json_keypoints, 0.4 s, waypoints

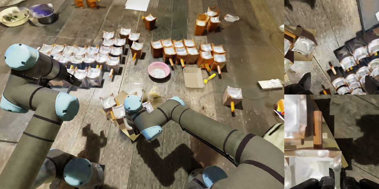R 254 77 124, 6 1 -100, -92 -39 -6, 11. L 372 368 415, 49 -2 -87, 45 86 23, 87. Camera -101 21 1009, 55 2 -83, 5 -100 1
{"right": {"points": [247.2, 74.9, 243.3, 268.2, 82.6, 124.4, 240.1, 70.6, 122.6]}, "left": {"points": [313.1, 370.8, 519.8, 396.3, 414.4, 427.9, 347.8, 322.0, 402.8]}}

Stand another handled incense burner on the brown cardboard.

{"right": {"points": [250.4, 73.3, 227.7, 266.5, 79.1, 108.5, 248.2, 71.1, 107.3]}, "left": {"points": [313.1, 370.8, 519.7, 396.4, 414.5, 427.8, 347.8, 321.9, 402.7]}}
